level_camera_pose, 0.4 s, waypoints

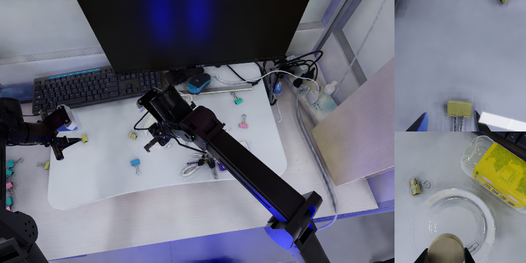R -99 642 299, -42 82 38, 69 2 73, 29. L -375 714 305, 53 79 31, 49 2 -87, 39. Camera 814, 0 92 40, 100 0 0
R475660325458582538569502573029 L406679326553579531549502413039

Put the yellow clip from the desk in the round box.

R475662325459582539570501572022 L395677319542588522530510405046
